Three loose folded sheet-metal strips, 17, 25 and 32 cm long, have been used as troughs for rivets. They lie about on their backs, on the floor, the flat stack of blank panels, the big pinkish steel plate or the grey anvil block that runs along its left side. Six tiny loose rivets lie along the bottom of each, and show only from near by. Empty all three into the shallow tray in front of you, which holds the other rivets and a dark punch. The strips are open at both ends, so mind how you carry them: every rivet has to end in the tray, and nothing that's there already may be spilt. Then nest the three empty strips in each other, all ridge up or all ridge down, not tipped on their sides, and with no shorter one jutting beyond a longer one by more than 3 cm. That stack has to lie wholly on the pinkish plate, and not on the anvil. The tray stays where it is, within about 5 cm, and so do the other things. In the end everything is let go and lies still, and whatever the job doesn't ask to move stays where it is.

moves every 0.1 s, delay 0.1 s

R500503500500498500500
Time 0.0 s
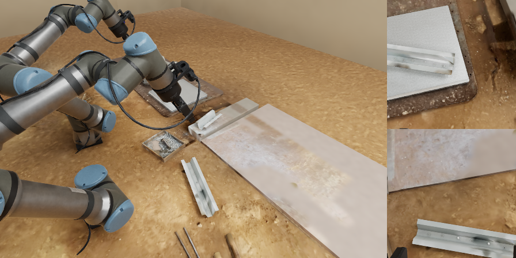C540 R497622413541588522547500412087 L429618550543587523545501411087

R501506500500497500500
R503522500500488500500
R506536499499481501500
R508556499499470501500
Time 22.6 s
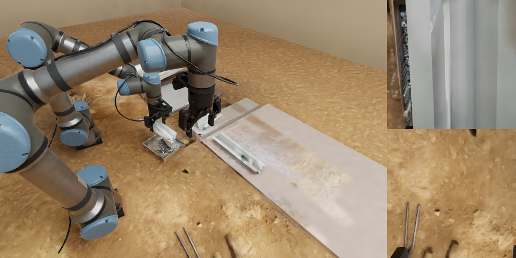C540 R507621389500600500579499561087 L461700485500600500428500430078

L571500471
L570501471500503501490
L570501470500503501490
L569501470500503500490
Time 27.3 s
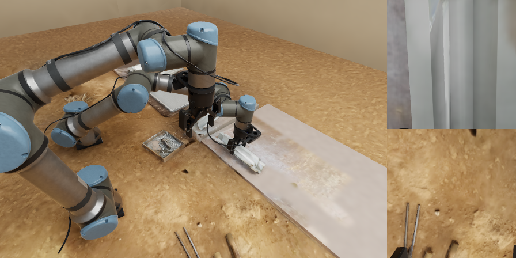C540 R507621389500600500579499561087 L561715459499600500421499439087

L500458503500497499500
L494445513500488499500
L488443522500481500500
L480446535500469500500
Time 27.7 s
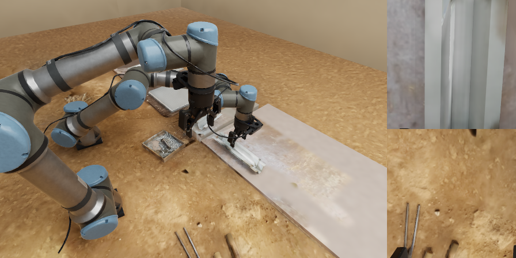C540 R507621389500600500579499561087 L559698463499600500430500429087

L475451542500463500500
L472469548500457499500
L471482549500457499500
L471495549500456499500
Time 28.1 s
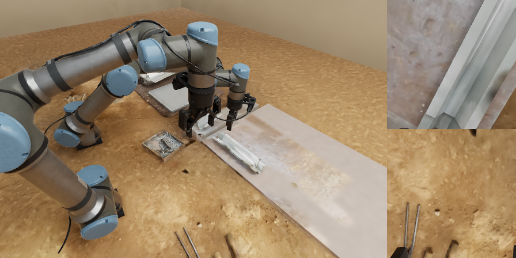C540 R507621389500600500579499561087 L549686480499600500473500404087

L471496550500456500500
L471498550500456500500
L472498550500457500500
L471498549500457499500
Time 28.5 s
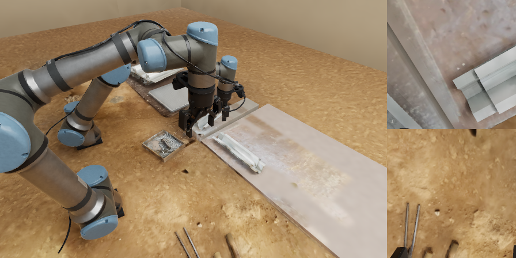C540 R507621389500600500579499561087 L538685498499600500529500404087

L472498548500457499500
L476498541500463499500
L481498534500469500500
L488499521500481500500
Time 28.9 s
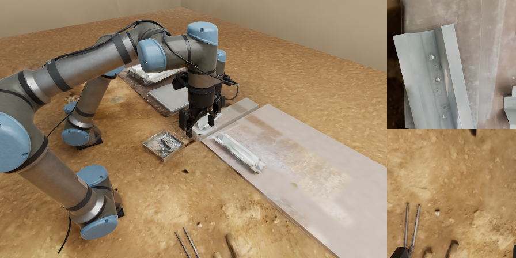C540 R507621389500600500579499561087 L529685514499600500570500429087

L493499512500489500500
L498499503
L500498502
hold
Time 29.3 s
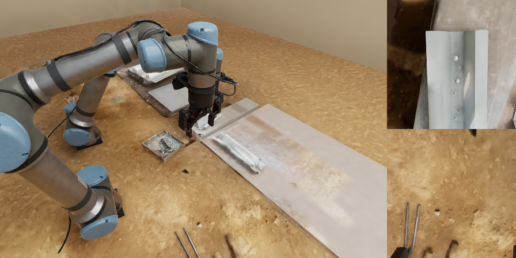C540 R507621389500600500579499561087 L527685517499600500577501436087

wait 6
L500502500
L500505500
L499517502
L499529503
L498544503
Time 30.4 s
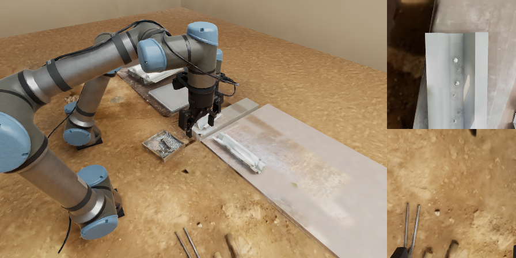C540 R507621389500600500579499561087 L527689518500600500577500436087

L499551501
L499549500
L499542500
L499527500
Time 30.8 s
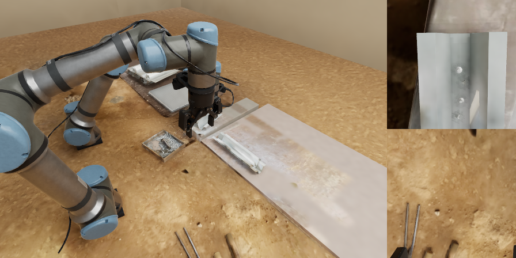C540 R507621389500600500579499561087 L527705518500600500577500436087

L499517500
L499507499
L499505499
L499503499
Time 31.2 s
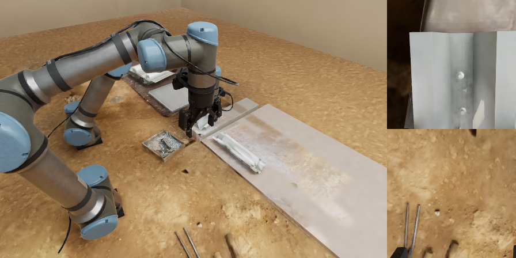C540 R507621389500600500579499561087 L527708518500600500577500436087

L500502500
L500502500
L500502500
L499502499
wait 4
L500500500500501500460
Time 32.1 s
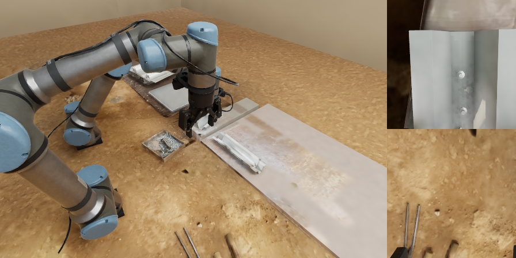C540 R507621389500600500579499561087 L527709518499600500577500436087

L500500500500501500460
L500500500500501500460
L500500500500500500460
L500493500500500500460
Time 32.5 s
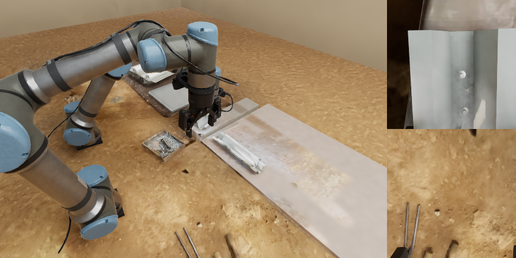C540 R507621389500600500579499561087 L527709518499600500576500435078

L500487500500500500460
L497484499500502500490
L495485499500503499490
L477491494500512499490
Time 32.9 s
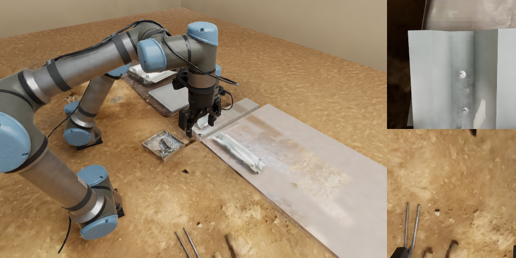C540 R507621389500600500579499561087 L526705517499600500575500434078

L462496491500518500490
L443497486500528500490
L435497485500532500490
L428497482500536499490
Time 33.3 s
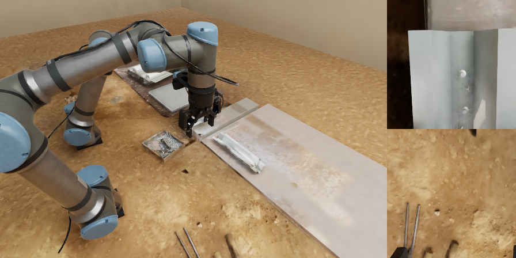C540 R507621389500600500579499561087 L508705513499600499551500414078

L428497482500535499490
L427497482500535499490
L427498483501535499490
L428498483501536499490
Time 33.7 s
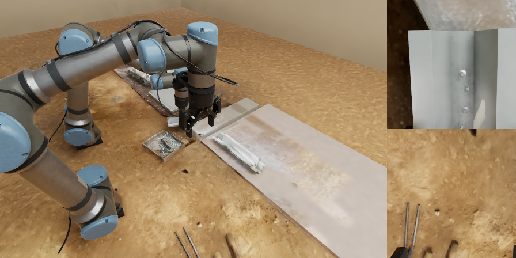C540 R507621389500600500579499561087 L480704506499600500509500400078

L428498482500536500490
L428499482500536501490
L428501482501535502490
L432508482504534508490
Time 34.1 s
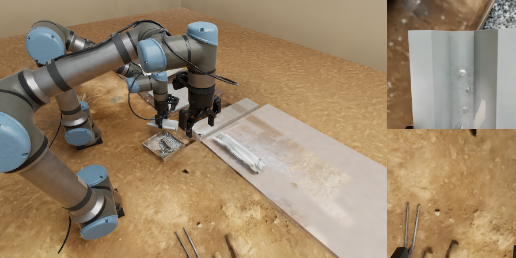C540 R507621389500600500579499561087 L453705500498600500463500407078

L436514481508533514490
L454511483512525518490
L469503486514518519490
L488497492511508513490
